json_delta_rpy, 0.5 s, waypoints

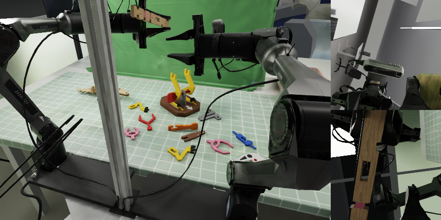R 149 -62 374, 17 98 -14, -9 -12 -99, 37. L 245 -15 413, 20 -98 1, 29 7 95, 24. Camera -390 -207 531, 81 25 -54, 29 -96 0

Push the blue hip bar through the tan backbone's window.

{"right": {"position": {"x": 55.3, "y": -24.0, "z": -44.4}, "rotation": {"roll": -5.6, "pitch": 12.0, "yaw": -11.5}}, "left": {"position": {"x": 29.8, "y": -15.0, "z": -13.4}, "rotation": {"roll": -2.3, "pitch": 16.2, "yaw": -1.2}, "grip": 0.00}}
